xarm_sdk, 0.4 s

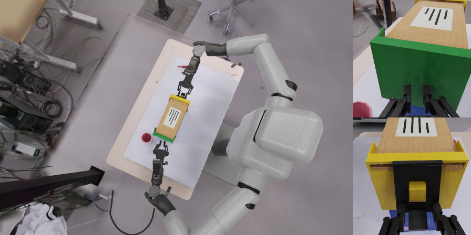R 422 -138 168, -5 94 -34, 100 5 1, 36. L 408 170 168, 29 -94 -17, -95 -30 0, 16. Camera 313 192 1240, 8 -17 -98, -91 -42 0
right.set_servo_cartesian([422.0, -138.4, 167.7, 177.6, -70.1, 95.4])
right.set_gripper_position(428)
left.set_servo_cartesian([408.3, 170.0, 167.6, -178.9, -80.0, -73.8])
left.set_gripper_position(182)

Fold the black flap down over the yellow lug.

right.set_servo_cartesian([420.8, -130.9, 161.9, 177.5, -71.6, 95.4])
right.set_gripper_position(435)
left.set_servo_cartesian([408.4, 169.9, 167.7, -178.9, -80.0, -73.8])
left.set_gripper_position(190)
